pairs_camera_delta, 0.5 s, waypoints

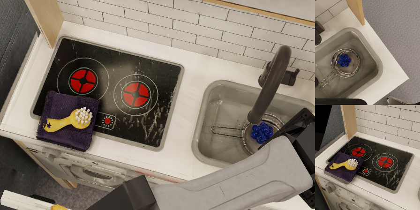R 227 117 772, 30 6 95, 64 73 -25, 74. Camera 916, 0 -36 -93

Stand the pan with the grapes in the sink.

done
